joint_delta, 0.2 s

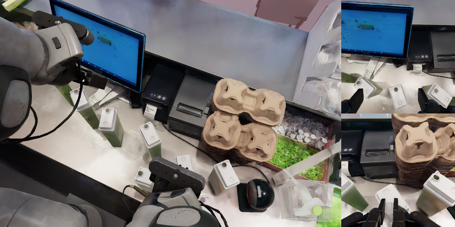R joints 102 -20 -29 -154 -70 125 122, 260 61 240, 69 0 -72, -1 -100 -1, 17. L joints 9 -63 3 -163 -1 127 10, 349 369 395, 46 2 -89, 2 -100 -1, 89. Camera 105 27 906, 41 18 -89, 41 -91 0

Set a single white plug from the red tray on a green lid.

R500497500497500499498483
